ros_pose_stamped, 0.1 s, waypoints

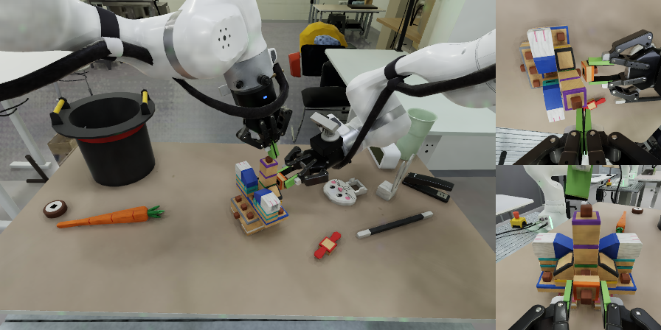R 463 -96 100, -44 85 -27, 89 46 0, 31. L 432 -56 207, 0 -30 -95, 49 -83 26, 0. Camera -64 7 562, 78 -1 -62, -1 -100 1
right_pose: {position: {x: 0.4630, y: -0.0955, z: 0.1003}, orientation: {x: -0.414, y: -0.680, z: -0.313, w: 0.518}}
right_gripper: {position: 0.0309}
left_pose: {position: {x: 0.4321, y: -0.0565, z: 0.2072}, orientation: {x: 0.956, y: 0.248, z: -0.041, w: 0.149}}
left_gripper: {position: 0.0000}

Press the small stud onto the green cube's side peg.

right_pose: {position: {x: 0.4618, y: -0.0936, z: 0.1002}, orientation: {x: -0.415, y: -0.681, z: -0.312, w: 0.516}}
right_gripper: {position: 0.0000}
left_pose: {position: {x: 0.4304, y: -0.0556, z: 0.1975}, orientation: {x: 0.956, y: 0.248, z: -0.041, w: 0.150}}
left_gripper: {position: 0.0009}
